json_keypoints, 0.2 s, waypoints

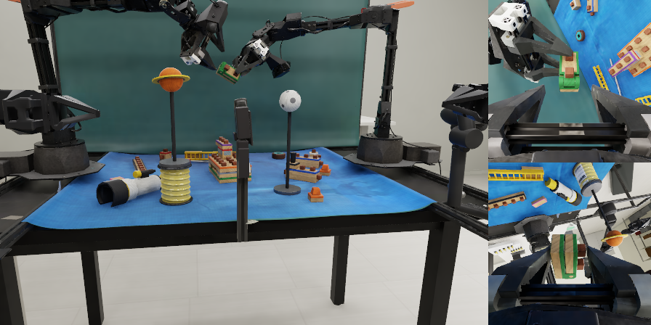R 46 -18 306, -46 61 -64, -89 -31 34, 42. L 9 38 348, 52 -60 -61, -45 41 -79, 56. Camera -979 107 274, 96 -14 -22, -15 -99 0
{"right": {"points": [101.3, -91.5, 383.4, 74.0, -8.3, 295.7, 19.0, -27.2, 316.8]}, "left": {"points": [-53.3, 109.9, 420.6, -8.1, 53.0, 317.9, 26.1, 22.1, 377.9]}}

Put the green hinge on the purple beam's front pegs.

{"right": {"points": [101.3, -91.5, 383.4, 69.1, -9.9, 297.6, 23.8, -25.6, 314.9]}, "left": {"points": [-49.8, 105.7, 414.3, -4.0, 52.1, 309.9, 30.5, 19.5, 369.8]}}
